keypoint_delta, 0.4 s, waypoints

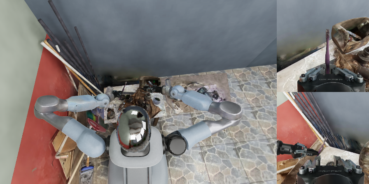R 31 1057 602, -82 44 36, 55 48 68, 34. L -157 1160 620, 37 70 60, 87 -4 -49, 11. Camera 1339, -1 88 47, 100 1 0

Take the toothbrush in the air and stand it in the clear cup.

R500500500498498497503502503 L575503465531435529553433523
